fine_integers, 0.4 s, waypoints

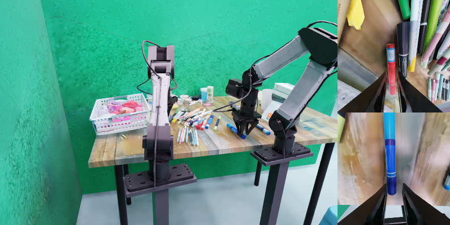R 168 -187 24, 10 -3 -99, -6 -100 2, 33. L 440 79 34, -2 0 -100, -70 -72 1, 25. Camera -524 371 421, 89 -29 -35, -31 -95 -1
16846,-18689,2404,31086,-975,1629,3313,44014,7868,3424,29054,-11833,-326,2457

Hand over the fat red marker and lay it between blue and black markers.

18322,-18040,7577,31217,-985,2444,3338,44083,8097,1541,29169,-11591,-158,2338
